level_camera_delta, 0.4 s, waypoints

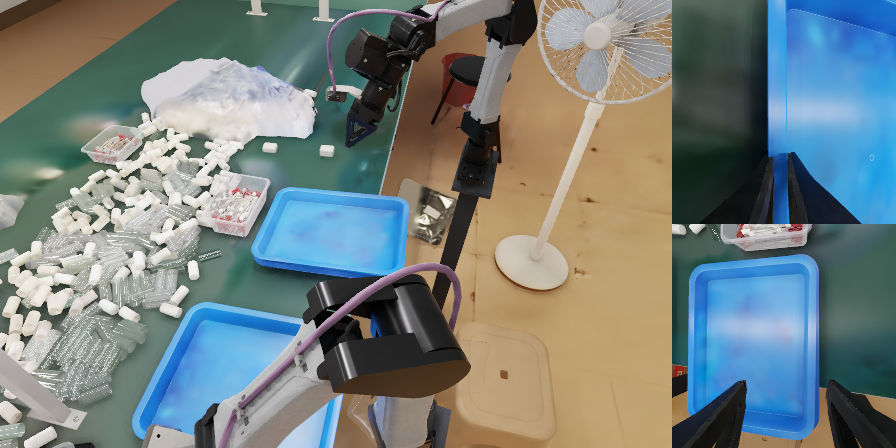R 36 540 803, -46 88 -16, 16 26 95, 54. L -194 713 213, -33 85 42, 19 -38 91, 8. Camera 750, 0 71 70, 100 0 0

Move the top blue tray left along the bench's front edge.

R500500500500500500499 L505502503502502497492
